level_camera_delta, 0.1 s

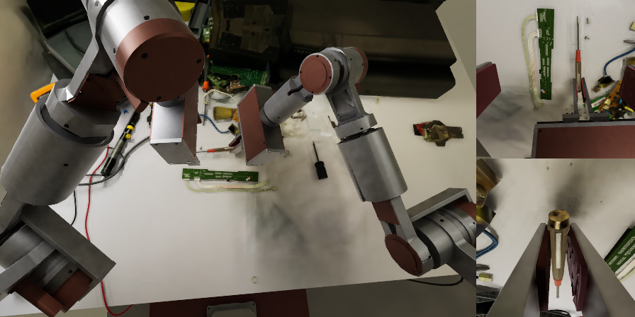R 55 594 252, -35 93 -4, 14 1 -99, 10. L -37 467 210, 16 99 0, -2 1 100, 84. Camera 624, 10 93 35, 99 -10 0

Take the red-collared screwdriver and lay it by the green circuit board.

R500510500500500500490 L500500500500500500501
